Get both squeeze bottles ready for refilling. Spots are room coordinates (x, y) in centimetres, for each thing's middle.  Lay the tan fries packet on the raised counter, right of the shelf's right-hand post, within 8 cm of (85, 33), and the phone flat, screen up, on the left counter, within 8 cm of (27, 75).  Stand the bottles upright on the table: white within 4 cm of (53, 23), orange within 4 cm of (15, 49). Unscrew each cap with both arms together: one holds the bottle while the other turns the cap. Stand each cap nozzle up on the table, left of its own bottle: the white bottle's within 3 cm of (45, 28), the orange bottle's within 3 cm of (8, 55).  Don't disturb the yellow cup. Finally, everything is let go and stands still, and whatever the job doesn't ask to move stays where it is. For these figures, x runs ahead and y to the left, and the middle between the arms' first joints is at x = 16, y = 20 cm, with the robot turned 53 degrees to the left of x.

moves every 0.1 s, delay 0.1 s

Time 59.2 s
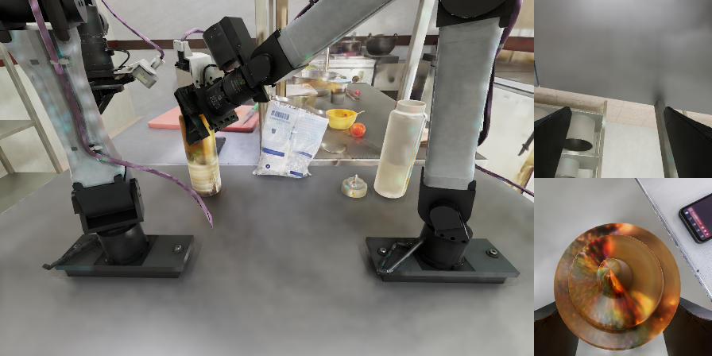C530 R462553388425550544550499586064 L411543388498600500521500402086

R501502497
R501502497
R500502498
R500502498
R500502499
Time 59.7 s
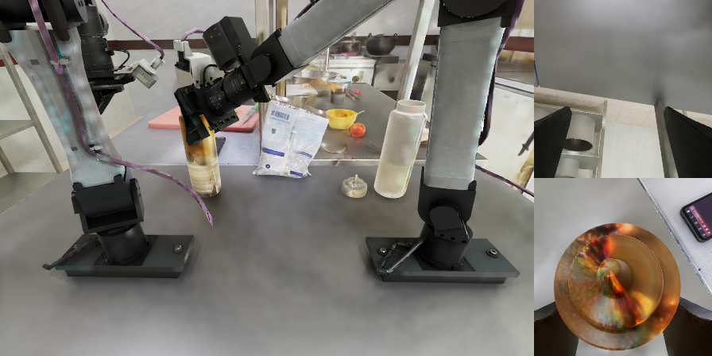C530 R462553387425550544550500586064 L411543388498600500521500402086

R500502499
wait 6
R500501500500500500524
R500501499500500500524
R500501500500500500520
R499494506
R498501508504503505500 L507498499
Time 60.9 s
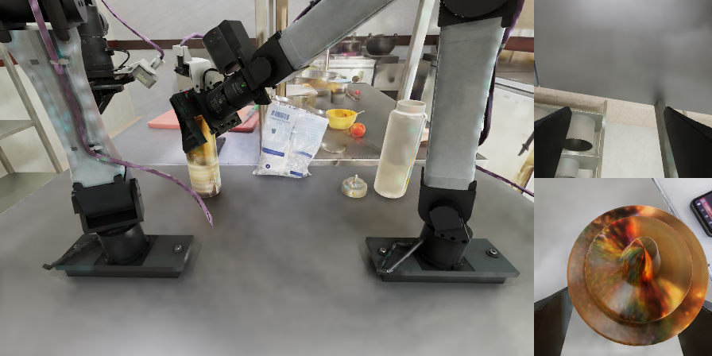C530 R462555385425552541548501588087 L411543388498600500521500402086

R498509508506502509500 L515497498
R500526507508502513500 L528495496
R503540505509502514500 L537492493
R505554504508502513500 L541489491501497500500
R507562503507502511500 L541489491501495500500
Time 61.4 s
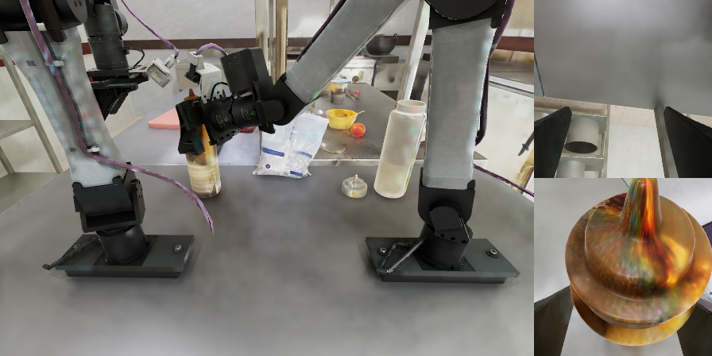C530 R459560387414523547548501588087 L422542388498600499516499401086

R507561503507502511500 L541490491501494500500
R506559504507503512500 L541490491501494500500
R506544504503503505500 L541489492502493500500
R506530504500503499500 L541488494503493500500
R503505505 L541488497504493500500
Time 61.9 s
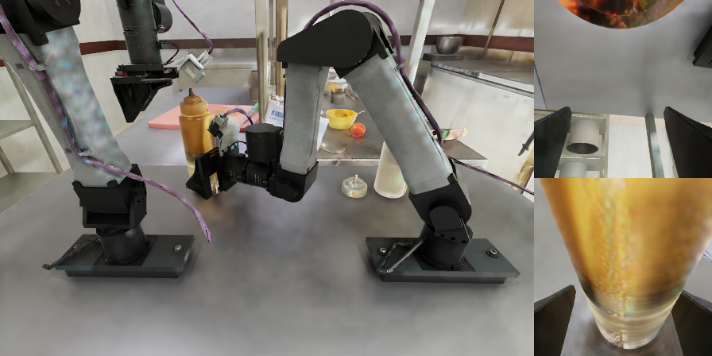C530 R460579386412506548548500588087 L440541385497600496515497401086

R502499506501503501500 L541488500504493500500
R502502506 L527490501504493499500
R502502506 L524493503502493499500
R502502506 L524494505502494499500
R502502505 L527495506502496499500
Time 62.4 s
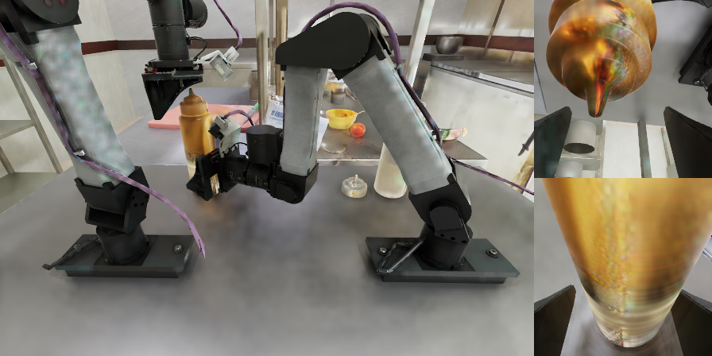C530 R460578386412505548548500588087 L453539385497600498518498402086

R502501505 L519495505503496499500
R501500505 L516494505503496499500
R500499504 L515494506503496499500
R500499502 L516494507503497499500
R499498502 L514495506503498499500
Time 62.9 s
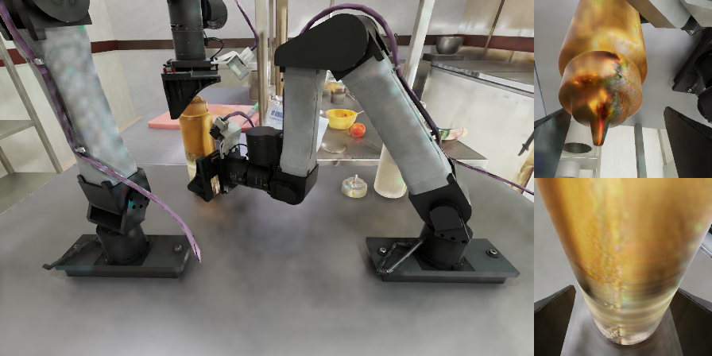C530 R461579387413505549549500587087 L459540385496600497520497402086

R499498501 L512494506503498499500
R499498501 L512494506503498498500
R499498501 L512495507503498498500
R499498500 L512495506503498498500
R498498500 L510495506503499498500
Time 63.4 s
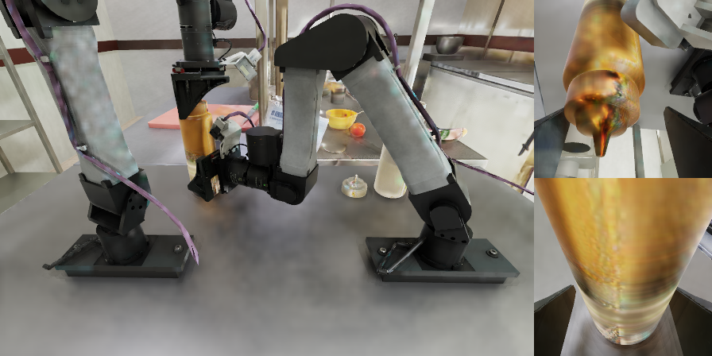C530 R461579387413505549549500587087 L462540386496600496520497402086

R498498500 L508494506504499498500
R499498501 L506494505504499498500
L506494506504499498500
L505494506504499498500
L505494506504499498500
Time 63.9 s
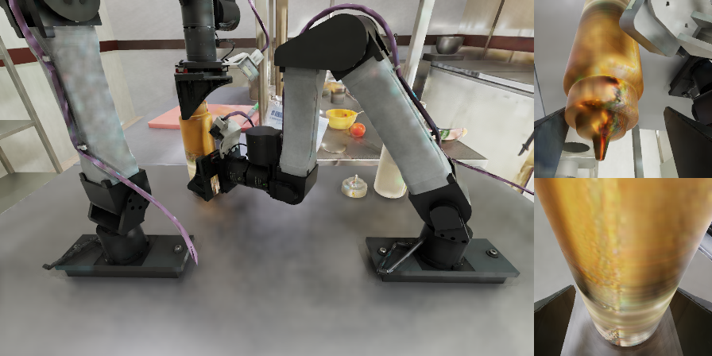C530 R461579387413505549549500587087 L463540386496600497521498402086

L504495504503499499500
L502497502
L501498501
hold
hold
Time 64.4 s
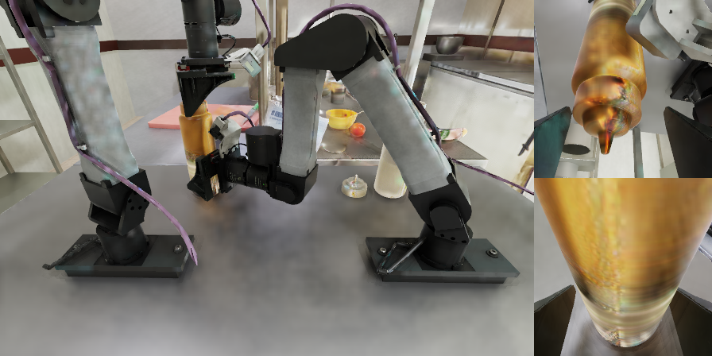C530 R461579387413505549549500587087 L464539387497600499522500402086

hold
hold
R500500500500500500460 L499501504
R499499499500499500460 L498502507
R499499498500499500460 L498503507500500500460
R499499499500499500460 L498502504499501500460
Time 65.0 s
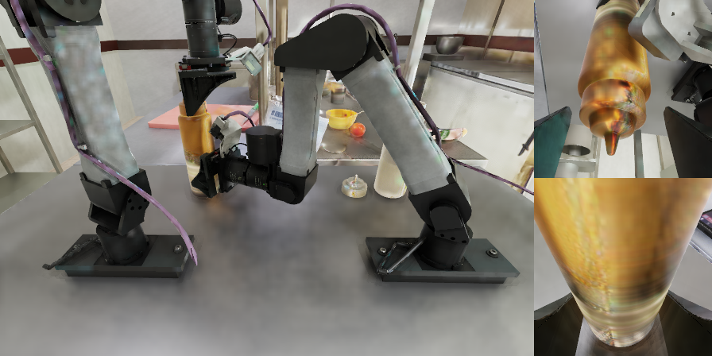C530 R461579388414505550550500587064 L465539388498600500522500402069

R499500499500499500460 L498501502499501500460
R499500499500499500460 L498501501499501500460
L498501501499500500460
L498501501499500500460
L498501501499477500490
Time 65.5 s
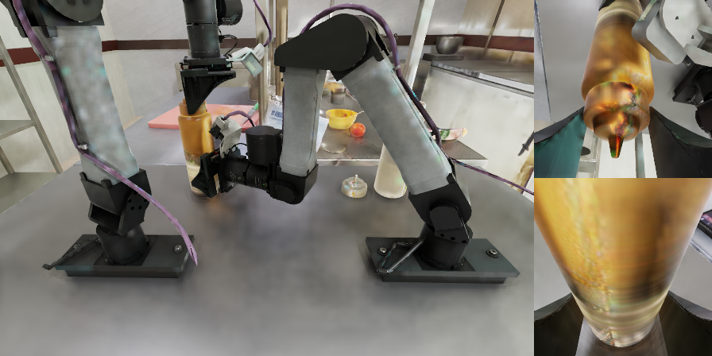C530 R461579388414505550550500587064 L465539389498600500522501402055

L498501501499454500490
L498500500499435500490
L499500498499424501490
L500500497500419501490
L501500497500418501490
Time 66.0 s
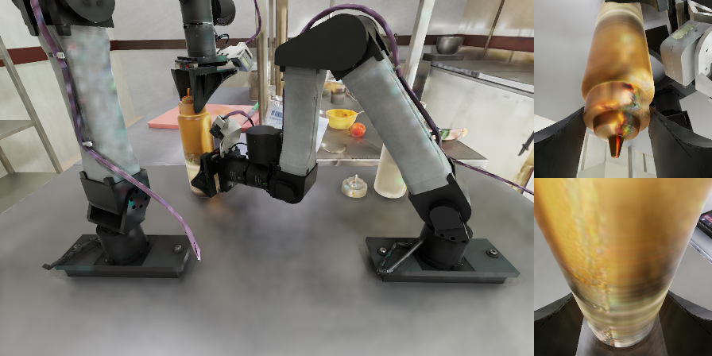C530 R461579388413505549549500587064 L464539390499600498578499438055

L502500497499418501490
L503500497499417501490
L504500497499417501490
L504500497499417500490
L504500496500440500490
